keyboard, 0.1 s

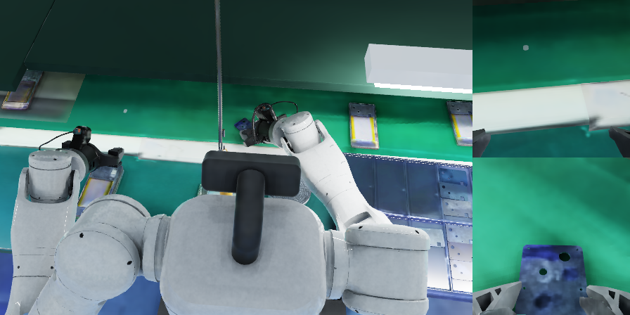R 40 1036 805, -49 64 60, 77 0 64, 44. L -336 923 659, 14 64 75, 98 0 -18, 78. Camera 1044, 0 83 56, 100 0 0

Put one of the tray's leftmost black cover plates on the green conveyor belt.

R> x9
